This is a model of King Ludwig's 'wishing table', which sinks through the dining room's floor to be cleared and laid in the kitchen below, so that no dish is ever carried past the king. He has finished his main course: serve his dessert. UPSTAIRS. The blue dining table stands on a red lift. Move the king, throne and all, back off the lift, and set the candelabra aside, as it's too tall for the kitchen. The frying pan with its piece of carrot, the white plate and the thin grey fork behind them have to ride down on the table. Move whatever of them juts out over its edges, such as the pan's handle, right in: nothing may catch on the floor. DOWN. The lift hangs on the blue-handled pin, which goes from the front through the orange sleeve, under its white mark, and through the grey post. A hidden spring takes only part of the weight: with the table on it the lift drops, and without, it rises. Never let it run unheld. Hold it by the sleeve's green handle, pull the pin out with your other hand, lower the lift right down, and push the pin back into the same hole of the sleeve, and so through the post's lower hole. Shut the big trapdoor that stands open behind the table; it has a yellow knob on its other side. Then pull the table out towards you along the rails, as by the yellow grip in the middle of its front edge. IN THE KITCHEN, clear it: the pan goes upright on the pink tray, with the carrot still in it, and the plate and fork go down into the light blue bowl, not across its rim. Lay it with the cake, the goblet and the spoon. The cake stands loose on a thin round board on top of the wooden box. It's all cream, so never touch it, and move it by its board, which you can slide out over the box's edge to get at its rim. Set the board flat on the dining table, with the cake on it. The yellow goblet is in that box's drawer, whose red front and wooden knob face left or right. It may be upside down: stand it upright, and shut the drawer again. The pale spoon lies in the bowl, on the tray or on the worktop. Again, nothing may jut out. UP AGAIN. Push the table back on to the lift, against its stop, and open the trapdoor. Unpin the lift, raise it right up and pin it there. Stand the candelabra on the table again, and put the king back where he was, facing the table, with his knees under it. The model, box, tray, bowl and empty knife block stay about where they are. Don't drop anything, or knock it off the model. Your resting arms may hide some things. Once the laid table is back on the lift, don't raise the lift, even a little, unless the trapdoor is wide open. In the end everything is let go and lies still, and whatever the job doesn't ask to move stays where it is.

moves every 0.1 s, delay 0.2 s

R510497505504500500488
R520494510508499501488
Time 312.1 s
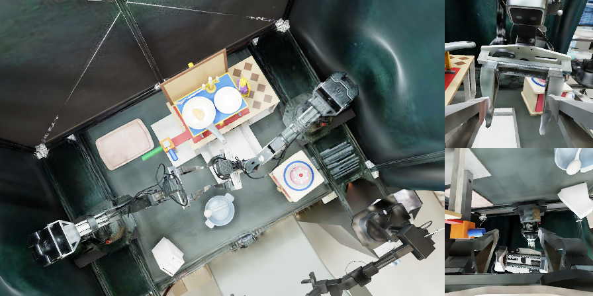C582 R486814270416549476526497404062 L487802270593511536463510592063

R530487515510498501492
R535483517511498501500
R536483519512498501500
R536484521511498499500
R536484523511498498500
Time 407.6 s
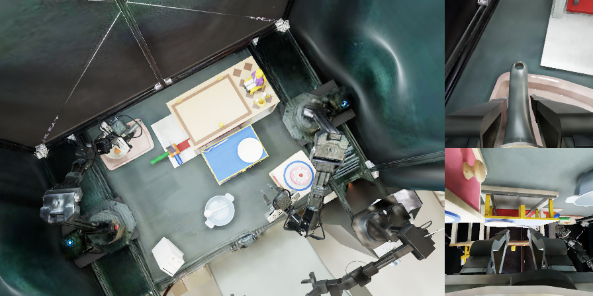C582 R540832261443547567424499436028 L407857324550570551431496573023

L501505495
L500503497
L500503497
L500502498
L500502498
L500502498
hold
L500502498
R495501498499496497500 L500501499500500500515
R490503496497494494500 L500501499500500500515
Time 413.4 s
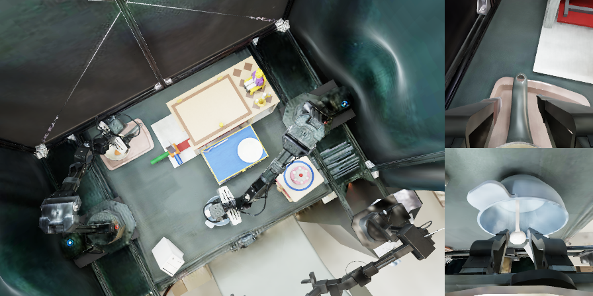C582 R491852237437573474537499407028 L407849322551571548432499573038

R503511505
R504510504
R504507504501500499495
R503505505501500499495
R503505505501500499495
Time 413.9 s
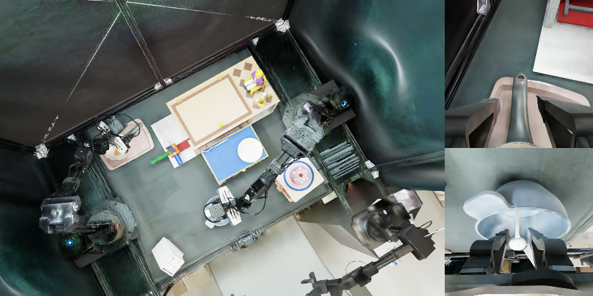C582 R491855237437573474538499407028 L407849322551571548432499573038

R504505505501500499495
R503504505501500500495
R503502503501500500495
R502502501501500500495
R501500501500500500495
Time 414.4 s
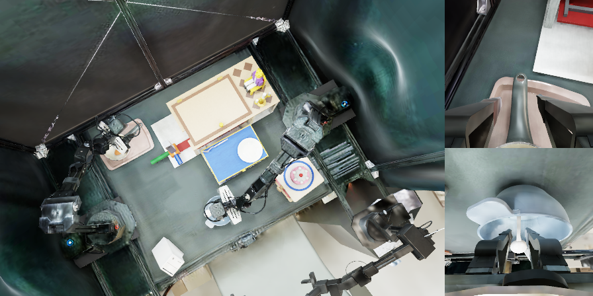C582 R491856238437574474538499407018 L407849322551571548432499573038

R501499500500500500495
hold
hold
hold
hold
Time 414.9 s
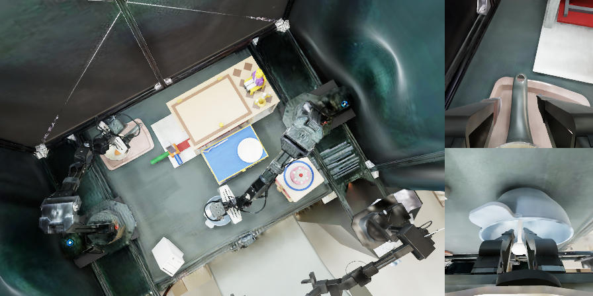C582 R492857239438574474538500407012 L407849322551571548432499573038

hold
R500499499500500500495
R499499500500500500495
R499498498500499500495
hold
R499498498
R499498499
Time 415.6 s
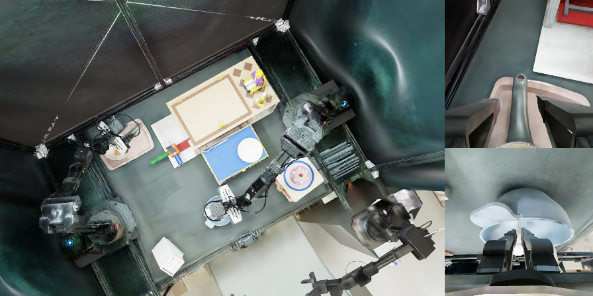C582 R492857239438574475538500407004 L407849322551571548432499573038

R499498499499500501509
R499498499
hold
hold
hold
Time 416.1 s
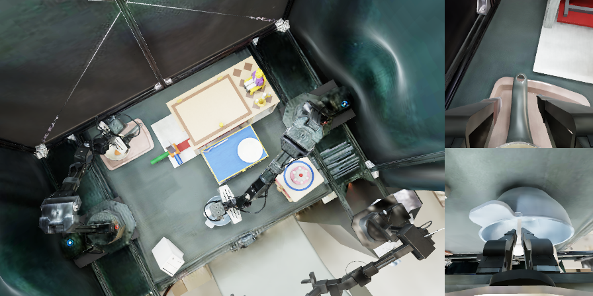C582 R491857239437574474538500407004 L407849322551571548432499573038

hold
hold
hold
hold
hold
hold
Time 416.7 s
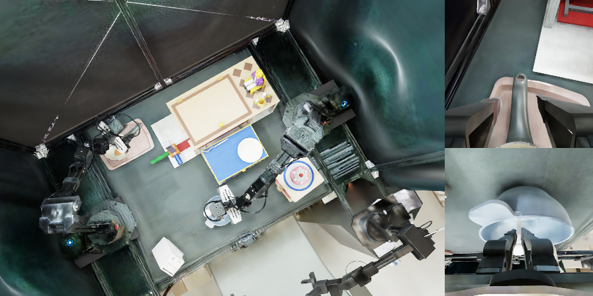C582 R491857239437574474538500407005 L407849322551571548432499573038

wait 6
R500493500
R500485500
R500477499
R499471499
R498472498
R497472497
R497480496
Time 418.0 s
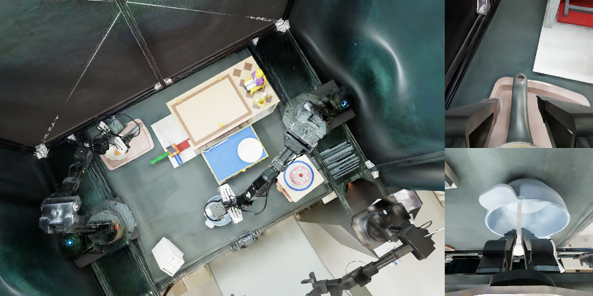C582 R492850240438574475538501408005 L407849322551571548432499573038

R498488496
R498494495
R497494496
R497495496
R497495496
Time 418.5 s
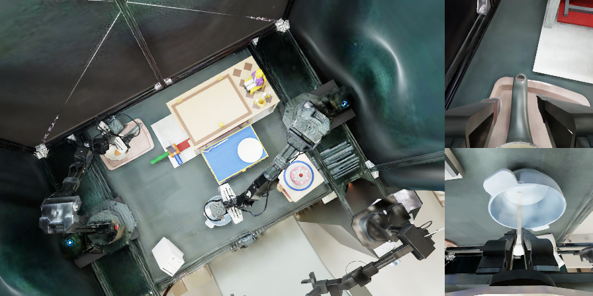C582 R492846240438574475537500407005 L407849322551571548432499573038

R498496496
R499498498
hold
hold
hold
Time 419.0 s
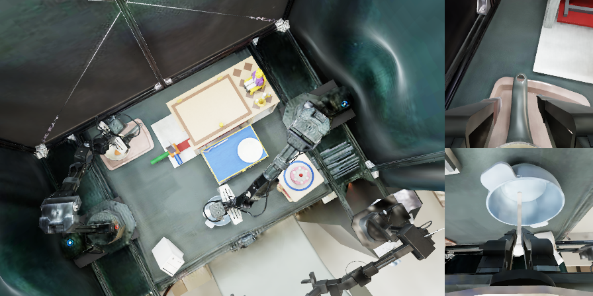C582 R491844239437574474537499407005 L407849322551571548432499573038

R500491499 L506496492503502502478
R500481500 L513492484506504505478
R502469498499502499500 L521487475509507507487
R504464496499504498500 L525485470511509508500
R506467495499504499500 L522487473509507506500
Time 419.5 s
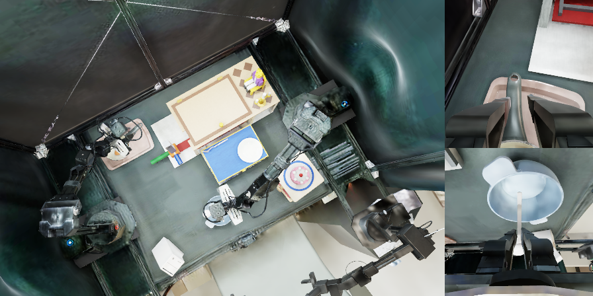C582 R491841239438574475538500407005 L410848319550571550434494575017

R510467493499507498500 L520488474509507506500
R512463491499509497500 L519489475509508506500
R514461489499510496500 L521489473510509506500
R510473492499507498500 L514493481506506504500
R510472494499507498500 L514494482506506503500
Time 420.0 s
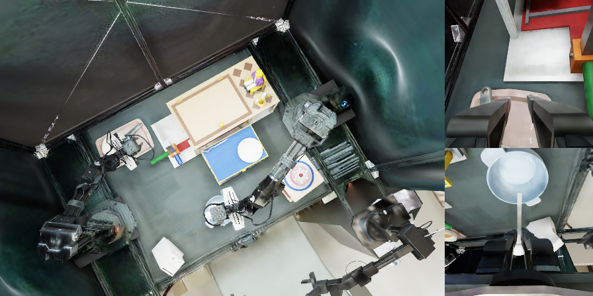C582 R494826237438576481528498404005 L419842308549568554445475580016

R512469494499509497500 L514494480507507504500
R514462493498511497500 L519491475509510505500
R511472494498508498500 L514495481506507504500
R515475500499509497500 L514495482506507503500
R519473507499512496500 L516494480507508504500
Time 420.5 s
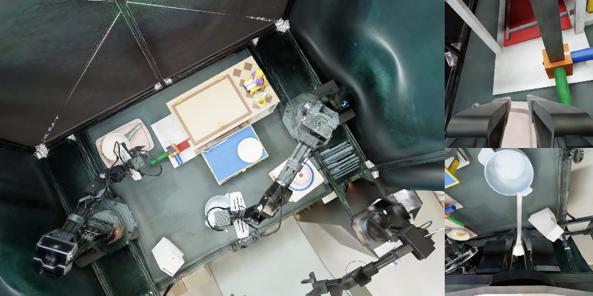C582 R499812234439578488515496401005 L426837299552564557457462582016

R523469509498513496500 L520493477508510504500
R526474516498513496500 L522494477508511504500
R528481523499513496500 L522495480508511504500
R528485528499514496500 L523495481507511505500
R528495533500513496500 L526496481506512505500
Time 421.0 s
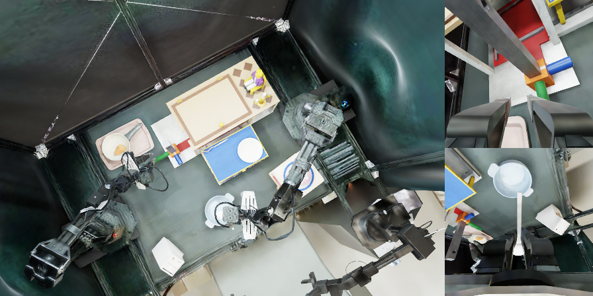C582 R507801238442582496497493400005 L434833291556560557472449581016

R528501535501512496500 L528495483506512505500
R528505536501511496500 L529494485507512505500
R519506525502507497500 L521494492505508503500
R519508525502507497500 L525494495505507503500
R522509529502508496500 L531494497505508505500
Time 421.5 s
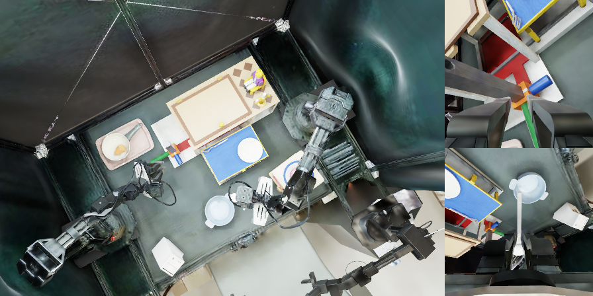C582 R519796251447584504478491403005 L445831283562559553491439579016

R526509535502510496500 L539494493506510506500
R519508525502507497500 L529495496505507504500
R518512525502507496500 L530495498505507504500
R519516529502509496500 L536495500507507505500
R522517535502511496500 L544494498508509506500
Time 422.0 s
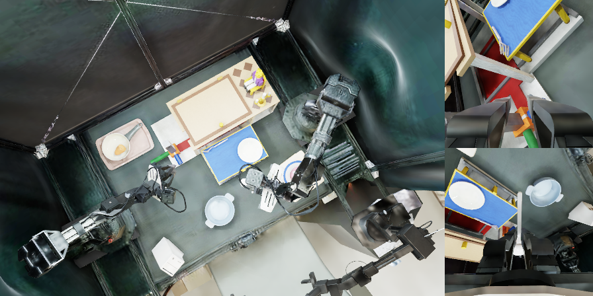C582 R527796261450586509467490406005 L456830280563560549504434575016

R517515526503507496500 L535495498506507504500
R515518526503507496500 L534495499506506504500
R515523530503509496500 L538495500506505505500
R517526535502511495500 L545495498507507506500
R513522527503508496500 L535495498504505504500
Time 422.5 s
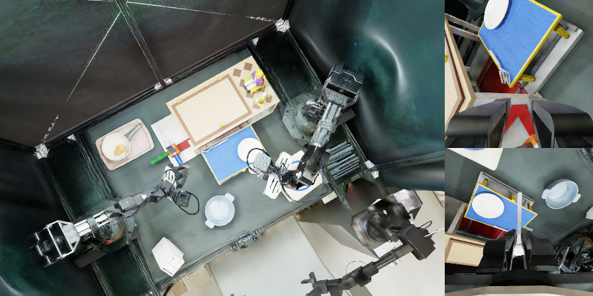C582 R535800273456589513454490411005 L470829279563561548518428567016

R510525527503508496500 L534496501504503504500
R509529530503510496500 L538496502505502504500
R510533534503511495500 L544497501506503505500
R507527526503509496500 L535496500505503503500
R508529526503508496500 L534497504504502504500
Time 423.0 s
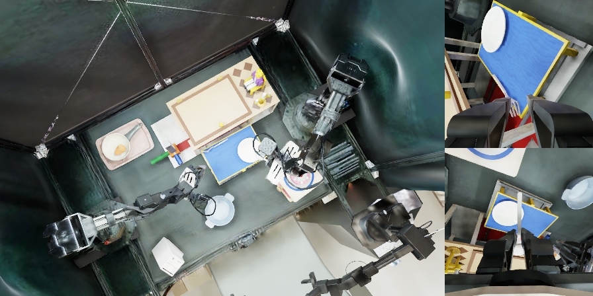C582 R540806283462591516444491417005 L484828279561563548529426560016

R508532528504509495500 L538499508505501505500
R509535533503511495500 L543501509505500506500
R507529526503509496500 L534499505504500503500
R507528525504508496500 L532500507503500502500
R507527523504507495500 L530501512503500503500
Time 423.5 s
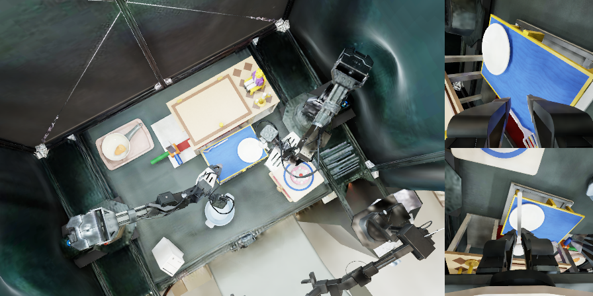C582 R544816295469593520433493427005 L500830281556565551539425553016

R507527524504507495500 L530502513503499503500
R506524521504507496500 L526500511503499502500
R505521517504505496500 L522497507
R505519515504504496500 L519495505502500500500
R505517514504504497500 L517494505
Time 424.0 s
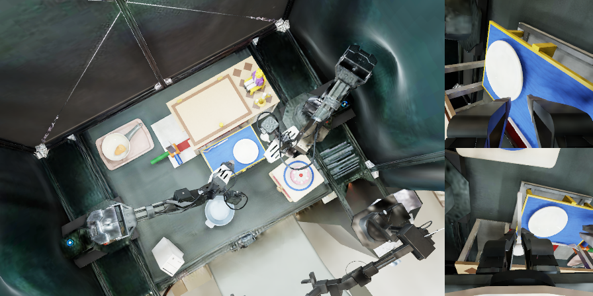C582 R546823302473594522426494433005 L511834285551567554544426551016

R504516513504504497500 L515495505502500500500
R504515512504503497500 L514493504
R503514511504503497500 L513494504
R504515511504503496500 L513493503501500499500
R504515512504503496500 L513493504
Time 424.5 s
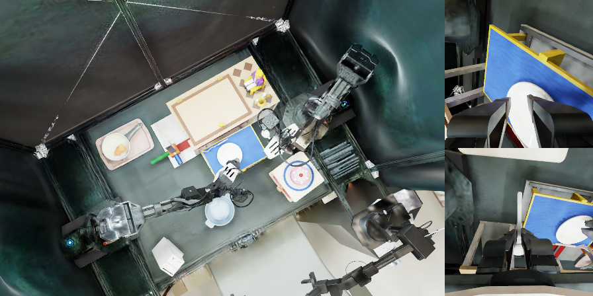C582 R547825306475594522424495436005 L515836287549568555546427550016

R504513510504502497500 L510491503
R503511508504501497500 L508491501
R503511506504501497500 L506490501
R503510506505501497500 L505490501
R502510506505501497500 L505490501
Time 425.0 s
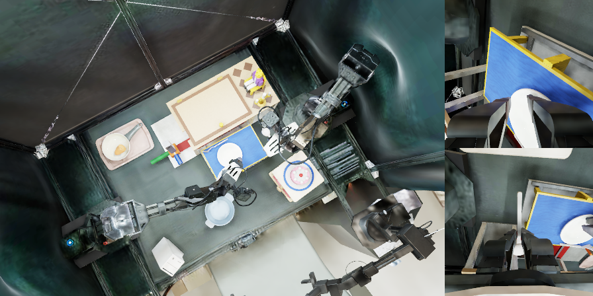C582 R547827307476594522422495437005 L517837288548568555546427550016

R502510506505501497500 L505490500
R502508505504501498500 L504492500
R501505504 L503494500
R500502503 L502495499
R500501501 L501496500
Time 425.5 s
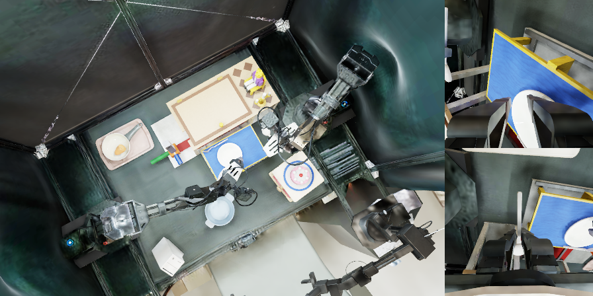C582 R548829308478594525422498438005 L518836288548568555546426550016

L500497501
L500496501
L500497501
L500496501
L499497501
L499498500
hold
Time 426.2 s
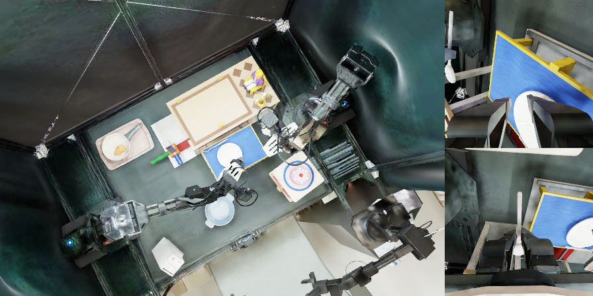C582 R548829309478594526422499438005 L519835288549567556546426549016

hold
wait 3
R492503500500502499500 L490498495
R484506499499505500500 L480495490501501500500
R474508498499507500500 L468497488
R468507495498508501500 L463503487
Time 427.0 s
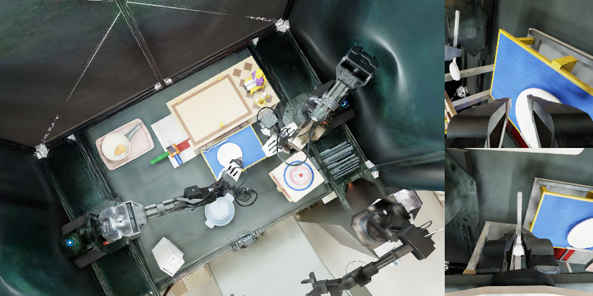C582 R547830309480594528421501439005 L517833288549566556544425550016

R468506495498508501500 L462507489
R478502496499505501500 L475507493
R481502496499504501500 L478510495
R481503496499505501500 L478512497500500503500
R480503496498505502500 L478512497500499503500
